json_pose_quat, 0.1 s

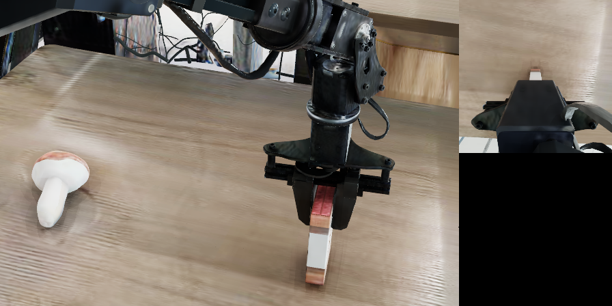R 341 -136 60, 1 0 -100, 11 -99 0, 15. Camera -124 -221 435, 78 28 -56, 34 -94 0
{"arm": {"position": [0.341, -0.136, 0.060], "rotation": [0.002, 0.998, 0.055, 0.004], "gripper": 0.015}}

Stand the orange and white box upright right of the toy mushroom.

{"arm": {"position": [0.340, -0.134, 0.067], "rotation": [0.000, 0.998, 0.056, 0.004], "gripper": 0.000}}
